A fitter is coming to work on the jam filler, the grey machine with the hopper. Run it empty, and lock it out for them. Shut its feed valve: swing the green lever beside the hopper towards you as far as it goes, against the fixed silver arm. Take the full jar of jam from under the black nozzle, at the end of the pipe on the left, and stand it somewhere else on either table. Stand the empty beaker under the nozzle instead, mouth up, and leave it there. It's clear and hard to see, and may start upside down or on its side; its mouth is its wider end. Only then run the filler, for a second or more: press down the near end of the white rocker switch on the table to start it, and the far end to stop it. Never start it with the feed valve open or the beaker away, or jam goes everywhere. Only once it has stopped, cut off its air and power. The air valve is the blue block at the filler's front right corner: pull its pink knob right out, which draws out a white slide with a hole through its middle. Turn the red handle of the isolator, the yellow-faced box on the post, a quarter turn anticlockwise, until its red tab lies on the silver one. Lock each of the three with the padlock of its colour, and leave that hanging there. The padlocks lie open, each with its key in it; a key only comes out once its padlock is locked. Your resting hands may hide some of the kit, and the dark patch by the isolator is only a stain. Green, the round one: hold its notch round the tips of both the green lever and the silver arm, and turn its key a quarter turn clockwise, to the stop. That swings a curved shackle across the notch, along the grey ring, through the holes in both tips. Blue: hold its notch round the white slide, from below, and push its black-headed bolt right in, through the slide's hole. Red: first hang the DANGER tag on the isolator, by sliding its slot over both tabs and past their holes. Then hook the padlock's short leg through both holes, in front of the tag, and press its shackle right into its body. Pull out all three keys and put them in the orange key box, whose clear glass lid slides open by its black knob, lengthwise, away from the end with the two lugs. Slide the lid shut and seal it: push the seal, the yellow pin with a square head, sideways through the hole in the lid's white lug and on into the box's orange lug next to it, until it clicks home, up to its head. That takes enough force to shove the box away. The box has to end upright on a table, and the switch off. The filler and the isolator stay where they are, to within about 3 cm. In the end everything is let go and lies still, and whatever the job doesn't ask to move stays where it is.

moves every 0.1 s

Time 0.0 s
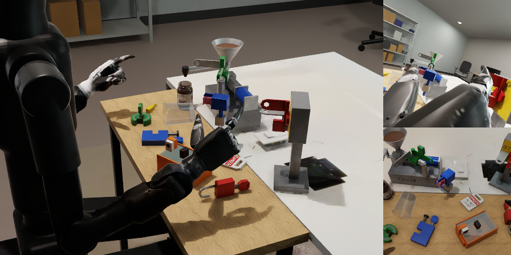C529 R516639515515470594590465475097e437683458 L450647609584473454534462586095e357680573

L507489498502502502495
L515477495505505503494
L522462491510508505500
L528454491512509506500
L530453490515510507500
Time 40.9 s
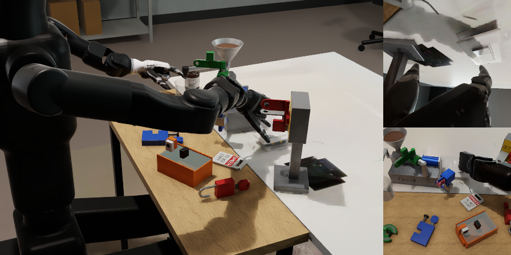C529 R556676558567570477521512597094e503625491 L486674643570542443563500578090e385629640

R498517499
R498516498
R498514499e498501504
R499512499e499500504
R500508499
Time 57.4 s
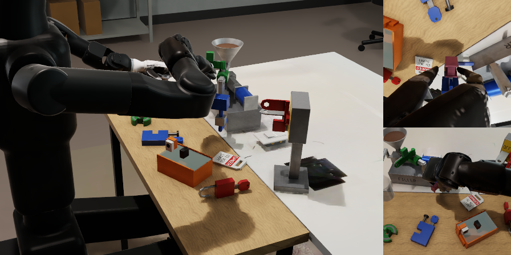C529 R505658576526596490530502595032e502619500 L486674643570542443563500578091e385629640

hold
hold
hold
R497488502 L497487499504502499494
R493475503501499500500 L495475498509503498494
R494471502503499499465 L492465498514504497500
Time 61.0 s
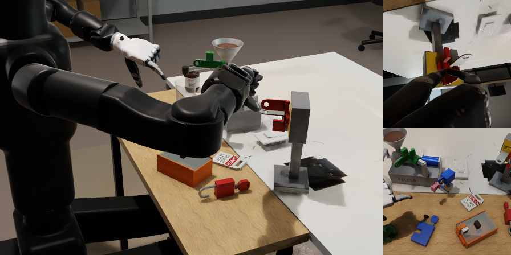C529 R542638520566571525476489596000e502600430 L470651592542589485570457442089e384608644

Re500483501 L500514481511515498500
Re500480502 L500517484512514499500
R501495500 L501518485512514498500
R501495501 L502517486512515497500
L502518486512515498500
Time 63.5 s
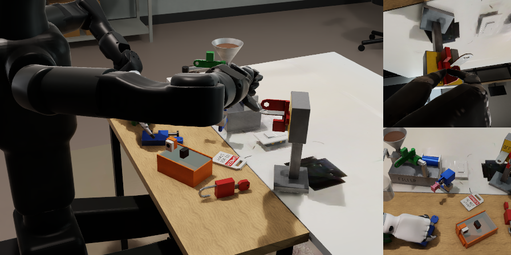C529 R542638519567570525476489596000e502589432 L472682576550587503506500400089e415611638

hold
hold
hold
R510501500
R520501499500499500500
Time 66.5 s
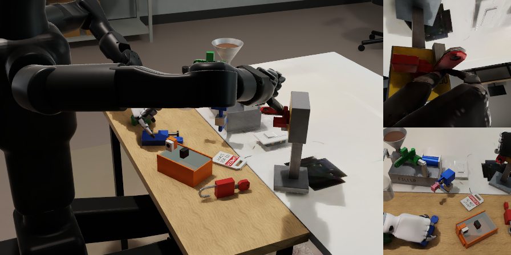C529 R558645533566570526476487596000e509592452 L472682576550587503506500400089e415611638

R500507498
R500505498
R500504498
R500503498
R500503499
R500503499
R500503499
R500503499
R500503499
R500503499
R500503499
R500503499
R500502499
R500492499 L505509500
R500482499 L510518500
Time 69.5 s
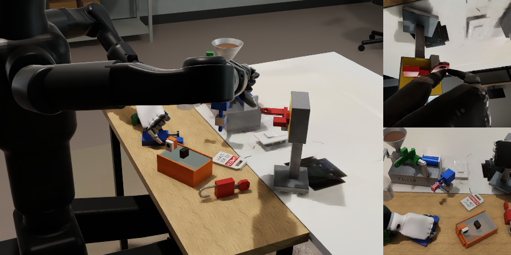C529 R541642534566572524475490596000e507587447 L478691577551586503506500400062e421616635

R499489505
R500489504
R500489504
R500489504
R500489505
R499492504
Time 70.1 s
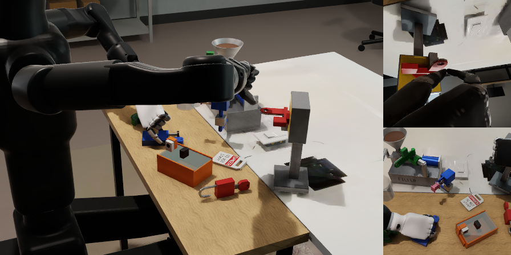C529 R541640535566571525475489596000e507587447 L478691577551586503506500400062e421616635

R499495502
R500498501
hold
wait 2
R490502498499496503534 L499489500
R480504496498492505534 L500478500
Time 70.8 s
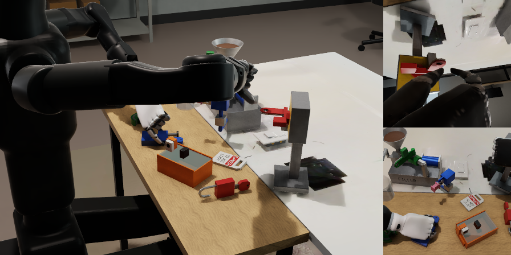C529 R539640535564572527472489595018e507586447 L477690576549587502506499400062e421616635

R472508493497489505519 L501473499499499500490
R469512491497488506505 L507471501499498499490
R477510492498491504500 L507478500499498498490
R478513492498490504500 L507481496495497499490
R472517492497487505500 L507483492491495501490
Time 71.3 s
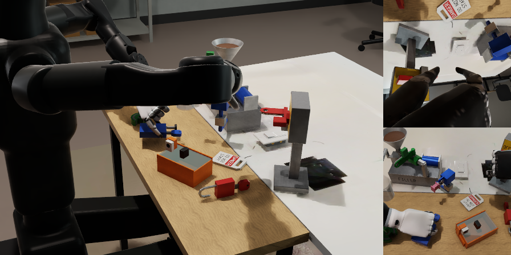C529 R526643533551577537455488588027e505586443 L477682574546589499510493401062e420611636

R475518491497490504500 L506485493492496500490
R475519492498490503500 L507483492491495500490
R472522493498487504500 L507480490488493501490e499497501
R474522493497489505500 L508481491489494500490e500496501
R475523493497489504500 L507481493489495501490
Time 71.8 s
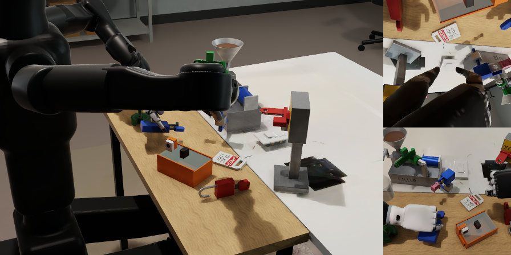C529 R514650530539581544439487578027e506589442 L479676568543589487521476405062e420612636

R471525494497487504500 L509478492488494502490
R473525494497489504500 L510479494490494500490
R473526495497488504500 L510478495489494500490
R472528495497487503500e505508512 L509476493487493501490
R476526496497489503500e505506513 L508479495489494500490
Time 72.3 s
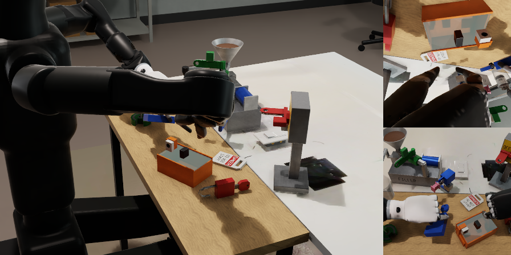C529 R502662527526584547425487565027e507593444 L482668564541587473532459415062e419613636

R478523498498489503500 L509477496488494501490
R477523500499488502500 L511472496484492502490
R484517500499493502500 L513468497483491502490
R492509499499498502500 L512468499483492502490
R498503499 L512468501483492501490e491508502
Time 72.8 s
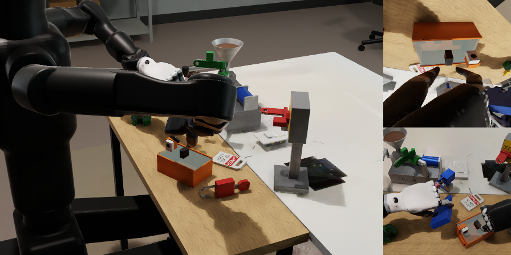C529 R495668528518585549418485556027e508596448 L487656562540580455547440435062e417615637

R499502499 L512468502483491501490e491509502
R499502499 L511470504483491503490
R499502499e501496504 L511470506483492503490
R499502499e501495504 L512468509483492502490
L512469510484491501490
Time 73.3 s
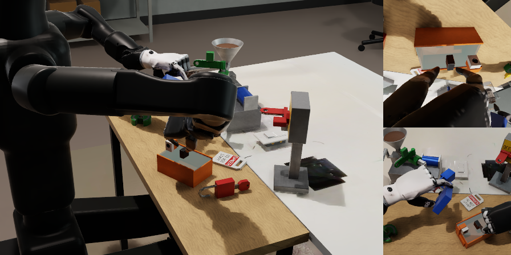C529 R495669526518586548419486556027e508596448 L493643564542566438560428465062e414619637

R500498502 L512470512484491501490
L510470512483492502490
L506480509490495500490
L505482509492496499490e494505501
L506480510490495501490
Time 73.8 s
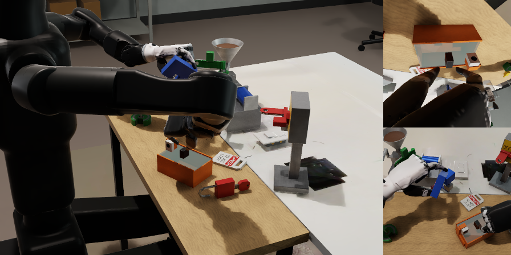C529 R495669527518586549418485556028e508596449 L497634569547553429566426489062e412621638

L505483509492496501490
L503486507494497500490
L503485508493497500490
L503485508494497499490
L502488506497498498490
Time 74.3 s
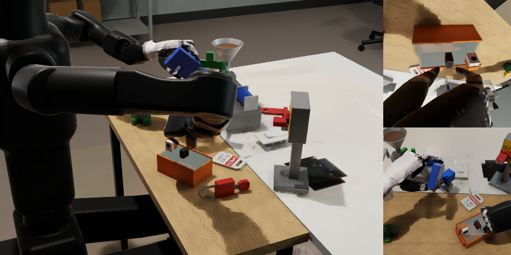C529 R495669527518586549418485556028e508595449 L498631571549546426569428501062e410623638

L502488505497498499490
L503487506495498499490
L503487506495498499490
L502488506496498499490
L502489506497498499490
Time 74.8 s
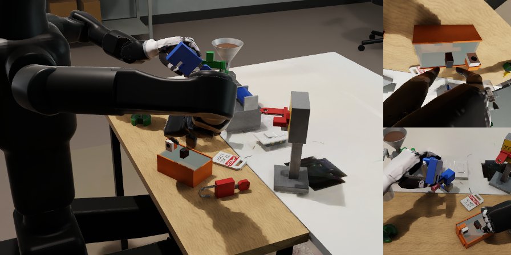C529 R495669527518586549418485556028e508595449 L499629573550542424570429508062e410623638

L502490504
L501491503
L500491502
L500491502
L500492502
L500492502
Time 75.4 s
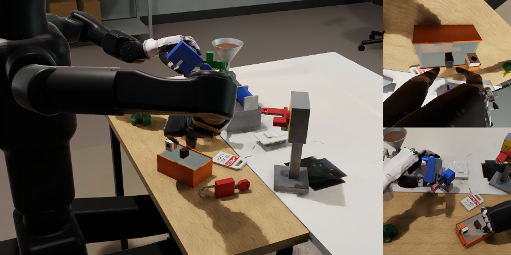C529 R495669527518586549418485556028e508595449 L499628574551541424570429510062e410623638

L500494501
L500496501
L500497501
L501498500
hold
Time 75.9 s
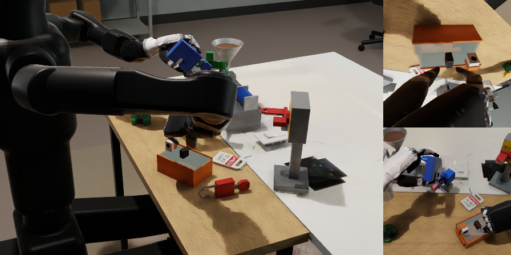C529 R495669527518586549418485556028e508596449 L499627574552540425570429510062e409623638

hold
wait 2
R502505504
R503509508
R502509508
R499508506
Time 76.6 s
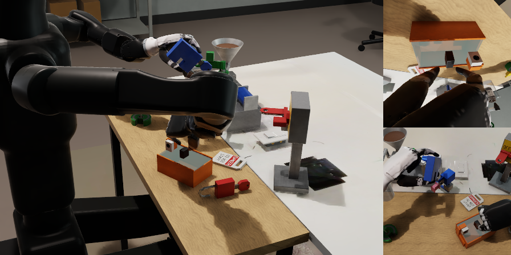C529 R496671529519585549418486556028e509597451 L499627574552540425570429510062e409623638

R500508505501499500500
R500508504
R500507503
R500506503
R501507503
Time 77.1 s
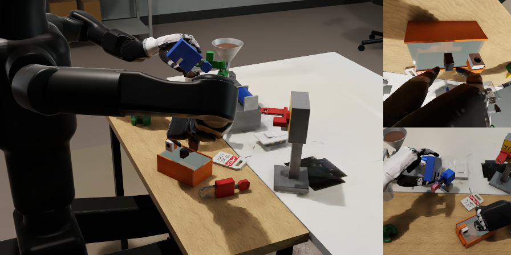C529 R497673531518585549418485556028e510599454 L499627574552540425570429510062e409623638

R501507503
R500505501500500500469
R499503500500500500469
R499502499500500500491
R500502499499500499491
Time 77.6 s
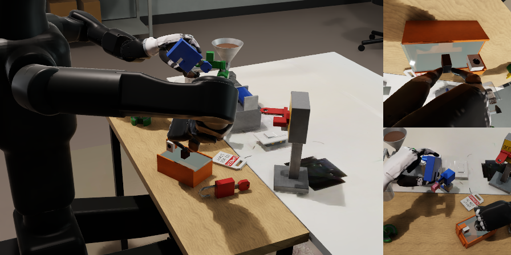C529 R497674532518585549418485556014e510601454 L499627574552540425570429510062e409623638

R500502499499500499491
hold
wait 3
R498500505500503500491
R495500511500506500491
R493500514500508501491
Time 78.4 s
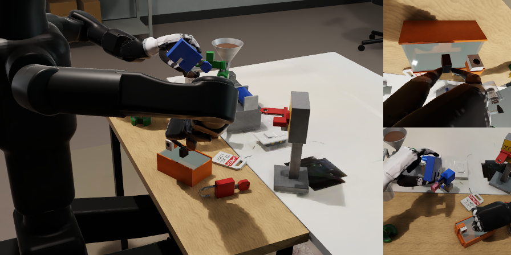C529 R495674534521585548421486560014e510601455 L499627574552540425570429510062e409623638

R492501515500507501491
R491501515500507501491
R491501515500507501491
R489501518500509501491
R487501522500511502491
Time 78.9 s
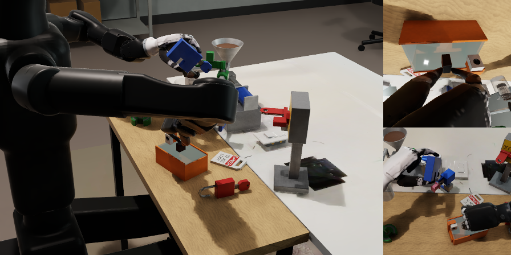C529 R493674542530585544432487572014e510604460 L499627574552540425570429510062e409623638

R484501524500511502491
R483502524500510502491
R482502524500510502491e498526518
R482502524500510502491e496530518
R481502524501510503491
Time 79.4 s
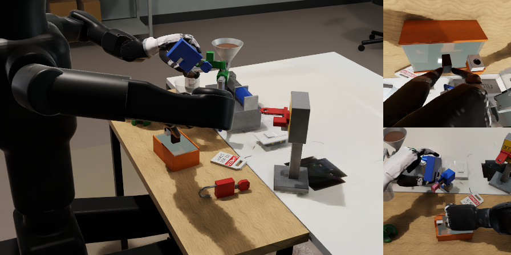C529 R489675553539585536449487585014e510613469 L499627574552540425570429510062e409623638

R481502525501510503491
R481502525500510503491e491533526
R480502525500510502491e488537525
R480503526501510503491
R480503526501510503491
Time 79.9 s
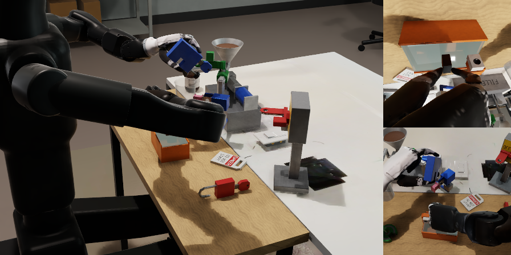C529 R484675564546585527468487594014e506626481 L499627574552540425570429510062e409623638

R485501518501505502491e487527518
R486501516501504502491e485529513
R488503514500507502491
R488502515500506502491
R490501511501503502491e486522510
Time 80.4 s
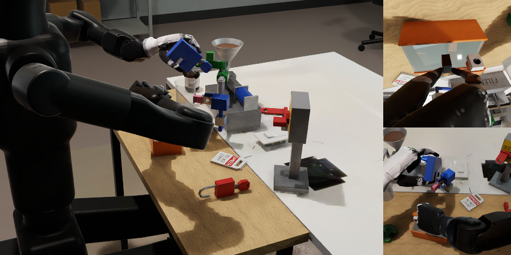C529 R480675571548585523478487597014e500635490 L499627574552540425570429510062e409623638

R492501509501503501491e485526505
R493503508500504502491
R491502509500503502491
R492501509500503502491e487516509
R493501508500503502491e485518508
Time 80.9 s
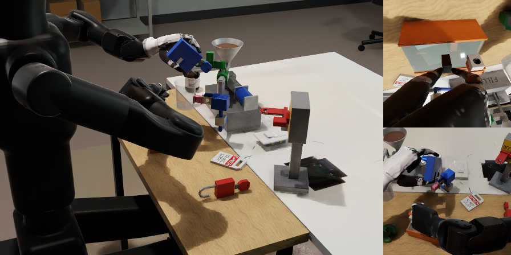C529 R478675575550585520484487598014e494643494 L499627574552540425570429510062e409623638

R493502508501503502491
R494502505
R496501502
R497501501
R498501501
R498501501
R498501501
hold
R500501488
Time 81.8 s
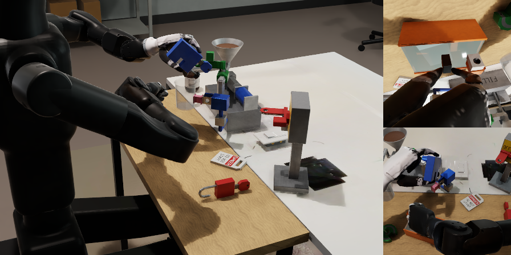C529 R476675576549585519487485598014e492646494 L499627574552540425570429510062e409623638

R501501476
R502500468
R506501464e502511467
R506500466e500512467
R505502469
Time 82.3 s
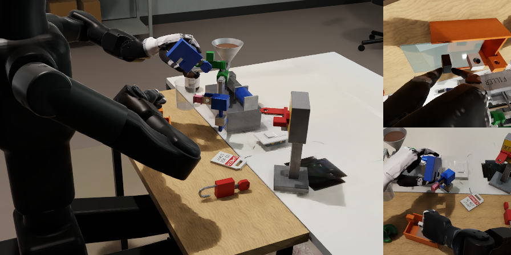C529 R476675563548585520486485598014e493649483 L499627574552540425570429510062e409623638

R504502475
R503502480
R503501483
R503501486
R503501488
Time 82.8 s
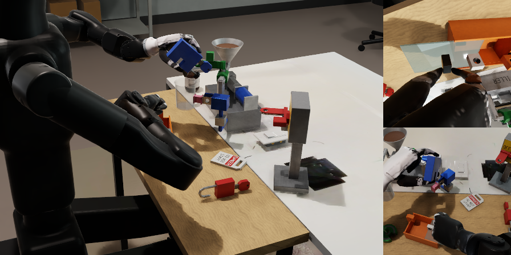C529 R477675555548585520486485598014e494650476 L499627574552540425570429510062e409623638

R502500490
R502500490e498504490
R502500490e497504490
R501502490
R501501493
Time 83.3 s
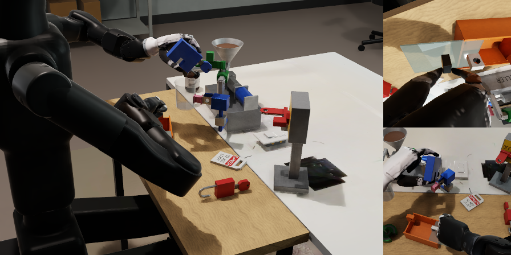C529 R477675552548585520487484598014e493652472 L499627574552540425570429510062e409623638

R502501495499500499526
R502500497499500499526
R501500498499500499515
R502500498499500499505
R502500498
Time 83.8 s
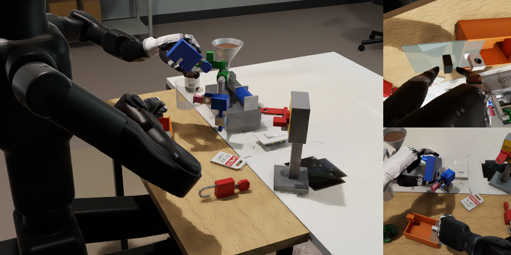C529 R477675551549585519487485598029e493652472 L499627574552540425570429510062e409623638

hold
hold
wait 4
R493488499 L499499499496500501490
R487476497501499501500 L499498497492501502490
R489467499505498502519 L499498496486501504490
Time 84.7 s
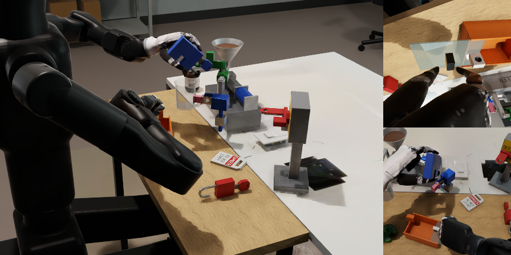C529 R475670548548586518487487598034e494650472 L500625574552535422570431515062e410624638

R495465498507499503519 L498499495482501505490
R504464496510499505510 L497501495483501505490
R511462496513499506500 L497501495484502505490
R513471495511501504500 L497501496488501504490
R514473494511501506500 L498501496487501504490
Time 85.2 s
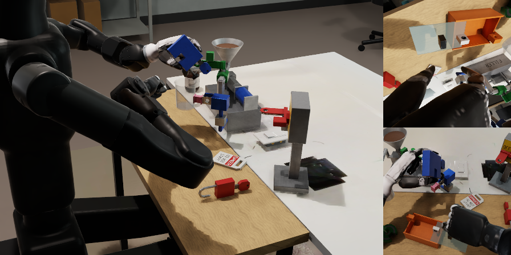C529 R475655547538586534487469594045e499643466 L499625573549518415576443532062e409630636

R513469494513499510500e500497464 L498500496484501505490
R514477494509501506500e496503473 L498501496489501503490
R514481492510501507500 L497502495489502504490
R512475493513498511500 L497501496484502506490
R520472489515500512500 L497500495482502506490e497521491
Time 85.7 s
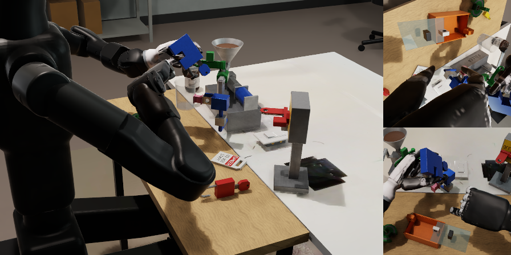C529 R479640545521581555490446584045e499641452 L499624573548500412580458543062e409635634

R521474487514501512500e486506464 L496500495481502505490e496522490
R519479485513501513500e483511468 L496503495481502506490
R517480487514500514500 L496504495481502507490
R517485486513500514500 L497502496482502506490
R518487486513501514500 L496501496482502506490
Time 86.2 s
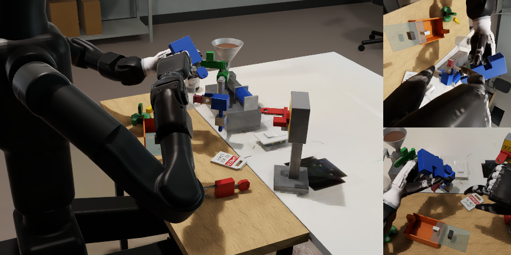C529 R486628539501567574502426567045e493643438 L499625572547478415584483551062e408644630

R518491488513500515500 L497502496481501506490
R518493489513500515500 L497502495481501506490
R519497493513501516500 L497503495482502506490
R519499497512500517500 L497503495482502506490
R520503505511500517500 L498503496482502507490e496521485
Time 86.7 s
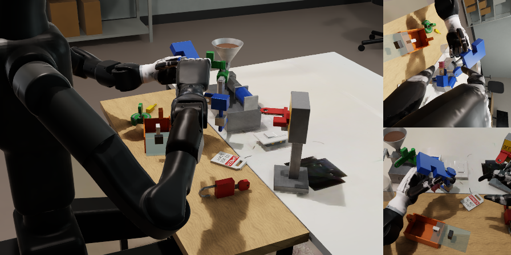C529 R494624536484548586522416550045e486649434 L499626571551458425585509552062e408650625

R521505512511501517500 L498502495481502507490e496522484
R520507521510501516500 L498503496482502506490
R517508525507501513500 L498504495484501505490
R511505521505500510500e504506520 L498502497489501504490
R507504518504500506500e505501515 L498501496491501503490
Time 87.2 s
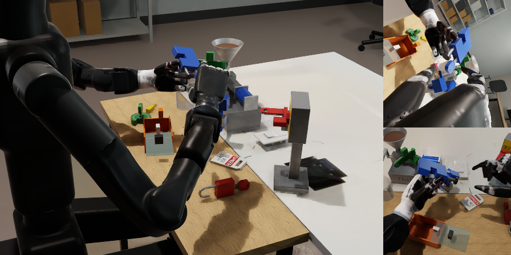C529 R502628544476532592542418540045e485656443 L499628570555446437583530547062e407658619

R507505515502501504500 L499500497492501502490e498511490
R507506513501501504500 L498500496492501502490e498511490
R504505512501500503500 L498501497493501502490
R503503510501500502500 L498502497495501502490
R503502509501501502500 L499502497496501501490
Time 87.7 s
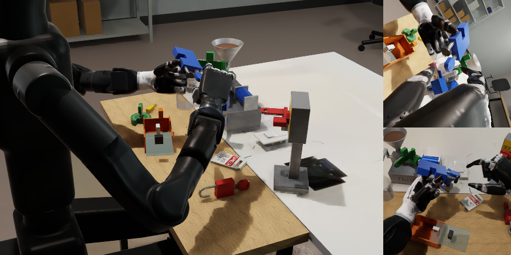C529 R505631549475531592546420539045e486656447 L499629570558441443582538543062e407661616

R502501507e505496503 L499500497496502501490
R501500504e506494500 L500502497490502504490
R501499502 L500503497485501506490
R503498500 L500502496485501505490e499516482
R503499500 L499502496487501504490e498515482
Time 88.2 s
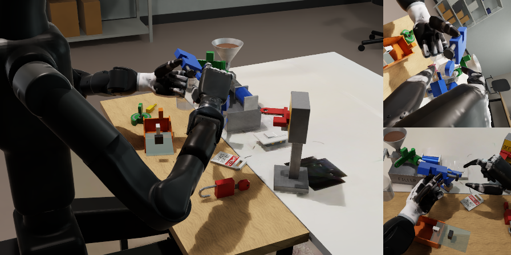C529 R505631551475530592547420539045e487655448 L500630570562436454579552534062e408664613

R502500500 L499502497492500502490
L498501497497501500490
L498500497
L498499497
L498500497
L498500497
L499499498
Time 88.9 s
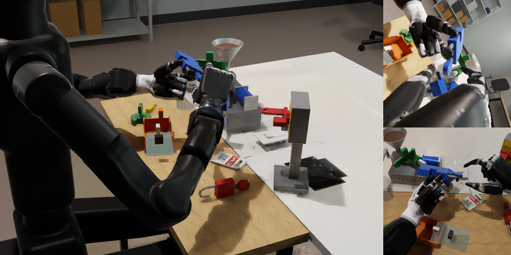C529 R505631551475529592547420538045e487655448 L500630569563435457578554532062e407666610

hold
hold
hold
R499502510500499501500
R498504520499499502500
R496503525499498502500
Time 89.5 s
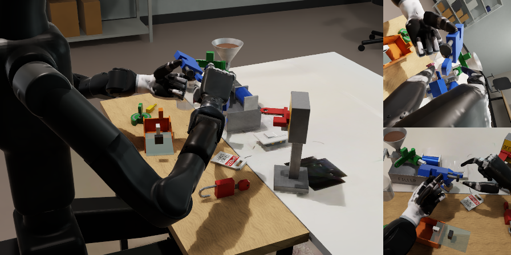C529 R506632555475530592549422539045e488656451 L499630569562435457578554531062e407666610

R494501523
R495501520500498501500
R496500513
R496500511
R497501510e504497506
